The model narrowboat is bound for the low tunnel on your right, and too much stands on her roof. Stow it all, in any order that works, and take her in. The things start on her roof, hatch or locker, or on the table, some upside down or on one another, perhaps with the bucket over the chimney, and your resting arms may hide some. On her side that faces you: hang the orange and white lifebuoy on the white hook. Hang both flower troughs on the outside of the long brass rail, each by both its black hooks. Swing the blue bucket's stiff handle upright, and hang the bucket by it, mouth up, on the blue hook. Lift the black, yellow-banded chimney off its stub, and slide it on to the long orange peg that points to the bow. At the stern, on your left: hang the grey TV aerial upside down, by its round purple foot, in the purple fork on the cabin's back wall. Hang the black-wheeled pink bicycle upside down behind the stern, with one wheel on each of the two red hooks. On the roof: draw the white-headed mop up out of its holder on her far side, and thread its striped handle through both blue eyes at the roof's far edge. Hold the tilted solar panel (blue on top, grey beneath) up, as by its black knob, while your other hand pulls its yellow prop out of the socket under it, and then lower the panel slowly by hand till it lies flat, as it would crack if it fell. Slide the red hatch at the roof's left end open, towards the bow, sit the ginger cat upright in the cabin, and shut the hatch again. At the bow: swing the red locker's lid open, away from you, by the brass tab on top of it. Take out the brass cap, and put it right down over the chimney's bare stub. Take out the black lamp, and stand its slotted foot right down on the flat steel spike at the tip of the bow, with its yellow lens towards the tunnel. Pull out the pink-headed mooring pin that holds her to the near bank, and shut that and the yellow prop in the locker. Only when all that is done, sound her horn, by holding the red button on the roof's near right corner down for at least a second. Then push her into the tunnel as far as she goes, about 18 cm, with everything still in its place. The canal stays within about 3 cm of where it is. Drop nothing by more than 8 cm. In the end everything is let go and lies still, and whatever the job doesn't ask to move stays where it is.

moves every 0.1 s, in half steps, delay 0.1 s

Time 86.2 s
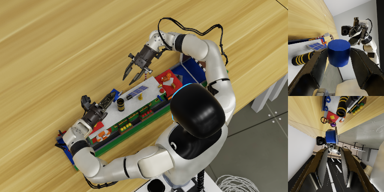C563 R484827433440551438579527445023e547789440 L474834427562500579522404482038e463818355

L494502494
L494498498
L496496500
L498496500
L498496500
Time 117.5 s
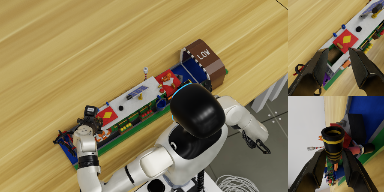C563 R536869453427527563522596484026e592835390 L458849411513570570598499482035e464813336

R504502498e487508487
R506502498
R506502500
R504502498
R502502498
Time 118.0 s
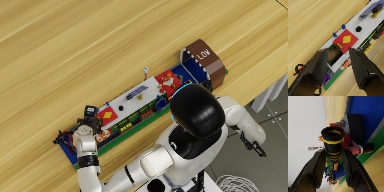C563 R536869453426527562522596484026e591836389 L458849411513570570598499482035e464813336

hold
R491504490
R485506483
R473508475
R468508472e468516472
R466510472e464516470
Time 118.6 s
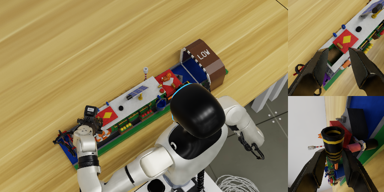C563 R533869451427525563519597484026e589837387 L458849411513570570598499482035e464813336

R473508475
R481502487
R486500491
R490500493
R490500493
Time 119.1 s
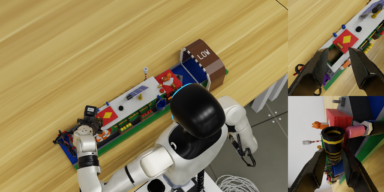C563 R528870447427527562521596483026e584839383 L458849411513570570598499482035e464813336

R485500489
R483502487
R481500487
R481502487
R483502487
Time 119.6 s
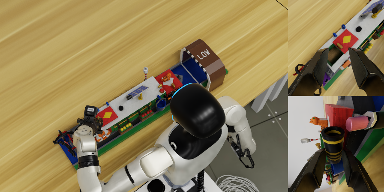C563 R526871445427527562521596483026e583840382 L458849411513570570598499482035e464813336

R487500491e486504491
R492500494e488504493
R496498496
hold
R496498496
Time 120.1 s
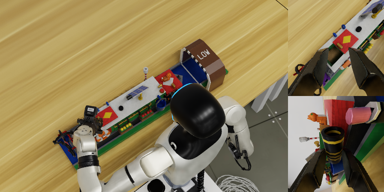C563 R525871445427527562521596483026e581840380 L458849411513570570598499482035e464813336

R496498498
R496498498
hold
R498498498498500502514 L523494519500504502500
R498500498498500502511 L548488536498510502500
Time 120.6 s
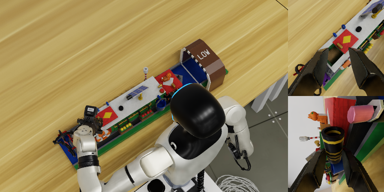C563 R525871444426527562521596484028e581840380 L458849411513570570598500482035e464813337

R498500498498500500506 L560486541496512500500
L564492537492510498500
L566496537492510498500
L564496535492510500500
R512498491 L562498537492510500500
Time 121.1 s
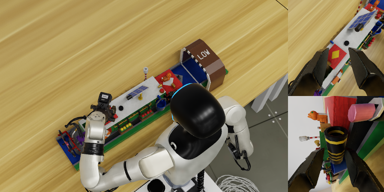C563 R524871444426527562521596483037e581840380 L472844422519571568596500473035e463816350

R521494485 L564500539492510500500
R523490483 L560502537492508500500
R523488485 L558504535492506502500
R525488485 L560504539494506502500
R525488485 L558504539494506502500e517492559
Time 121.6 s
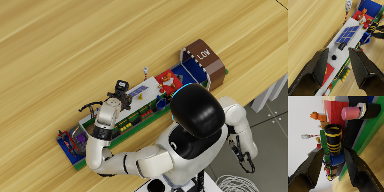C563 R529870440427528562521596482037e584837377 L487843432523572565594500467035e466819365

R516490493 L556508539494504502500e517486553
R508494500 L564510543496506500500
R504498502 L568512541496506498500
R504498502 L560514541496504502500
R504500502 L560518543e531488548
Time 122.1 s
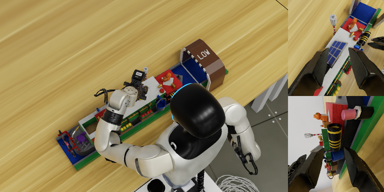C563 R531869439426527562521596482037e585836375 L500845441525574563593499464035e472819378

R504500502e492502494 L554520541498504504500e528486543
R504500502e492502494 L554526541
L556532541
L548530542500502504500
L528520529
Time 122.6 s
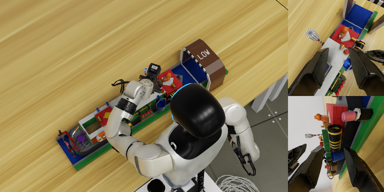C563 R531869439426527562521596483037e584836374 L513851450526575561593498462035e480819386

L523516525
L523512523
L527512523
L521510519
L519508517502504504500
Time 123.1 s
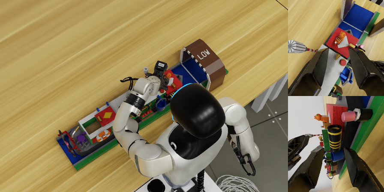C563 R531869439426527562521596483037e584836374 L518855454526575560593498463035e485818390

L515504515502504504500
L515504513502504504500
L517504511
L517504511502504504500
L513502511502504504500
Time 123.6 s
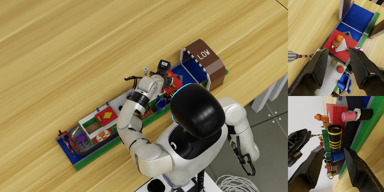C563 R531869439426527562521596483037e584836374 L520856456527575560593498462035e488818391

L508498508502504504500
L506496506
L506494504504502504500
L506496504504502504500
L508494502504504504500
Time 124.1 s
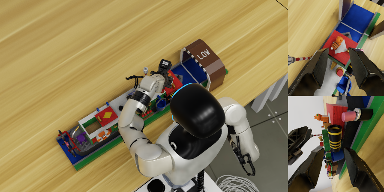C563 R531869439426527562521596483037e584836374 L521857457527575560592498462035e489818392

L508496502
L506496500
L502496502
L502496502
hold
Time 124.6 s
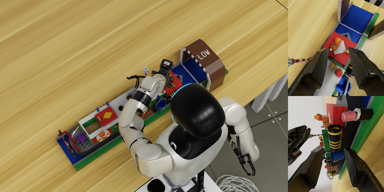C563 R531869439426527562521596483037e584836374 L522857457527575561592499460035e489818392

hold
hold
L505514512
L509524520500502500500
L507530524
L497522514
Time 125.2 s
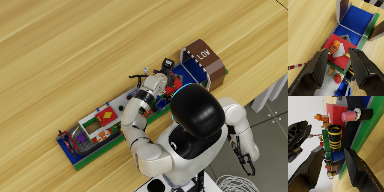C563 R531869439426527562521596483037e584836374 L524859460527575561591500459035e492817394

L497520512498500500500
L499518512
L497520512498502502500
Re500500498 L496514506e508496504
L496512506
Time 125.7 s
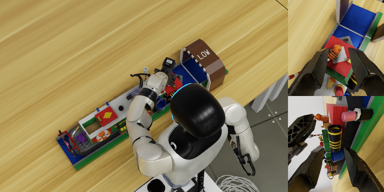C563 R531869439426527562521596483037e584836374 L524862463528575560591500458035e496816395

Re500500498 L498508502e504496502
L498512504
Re500500500 L500510502e504496502
Re500500500 L496508500e502494502
L500508502
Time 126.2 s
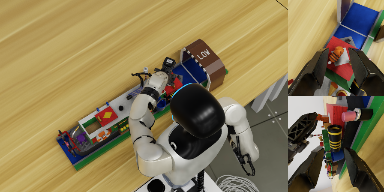C563 R531869439426527562521596483037e584836374 L525863464527575560590501457035e498815396

L502512504
L496512504
L496508500
L494504500
L496504498
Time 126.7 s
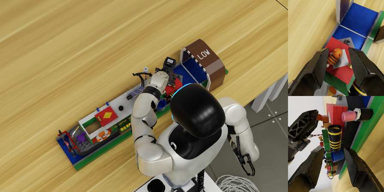C563 R531869439426527562521596483037e584836374 L525864465528575560591500458035e500814397

L494504498
L496504498
L498504498
hold
hold
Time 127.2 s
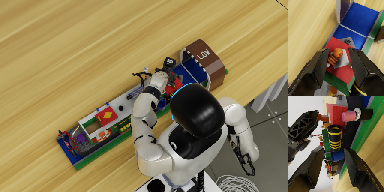C563 R531869439426527562521596483037e585836374 L525865465528575560591501458035e500814397

R506482496505494488488 L500504500
R510464491511486473488 L500508500
R513452489514482465493 L498506500500500500473
R511448489514480463500 L504504500500502500473
R512454491514480463500 L504502500500502500486
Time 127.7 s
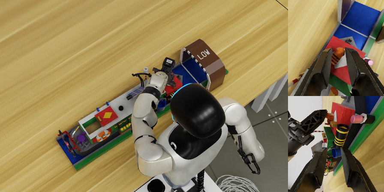C563 R533864437426536557538592490025e588833374 L525865465528575560591500458019e500814397

R510458493514480465500 L500502500500500502493
R508466496514482465500 L500502498500500502493
R508474498512482465500 L500502498500500502493
R506482502512482465500 L504502498
R504486504512480465500
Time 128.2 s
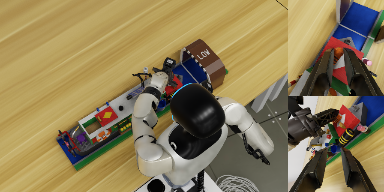C563 R535856436430551551562578508024e595830378 L525865465528575560591500458016e500814397

R504492506512482463500 L498476500
R504498508512482463500 L498450500
R503502510512482463500 L500424494
R503506510512482463500 L503418488
R500510508510482465500 L491422472498500498490
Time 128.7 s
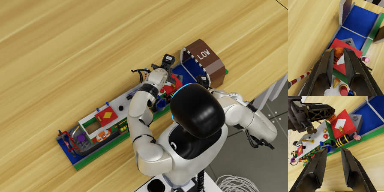C563 R535855439440565547580553528024e598829392 L522856464525576560591502458016e495811396

R500512508508484470500 L484426463496500498490
R500512508507488474500 L482436461496500498490
R501516512507488474500 L474442461498494498490
R499518516507488472500 L460448462500488496490
R499518514505490474500 L462458468500490496490
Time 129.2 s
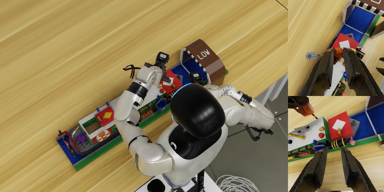C563 R534856441448572546585535541024e597830402 L515846457521578559593504462016e485809394

R499520514505490474500 L456466470502486494490
R499522518507488472500 L446474471504480494490
R499522520507488474500 L445478473504480494490
R499524520507490476500 L445478477506480496490
R497524522507490476500 L439480477506478496490
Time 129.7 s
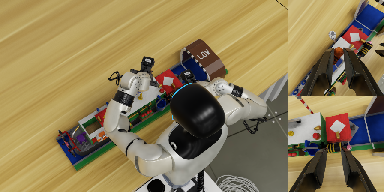C563 R532859444457578545584517551024e592830412 L502842450513579561597503476016e477812388

R497522524509492476500 L437484477506476494490
R497524526507494480500 L439482477506476494490
R497526526505496486500 L435484475506474494490
R495524528503498490500 L437484477506476494490
R491524528504500494500 L435484477508476494490
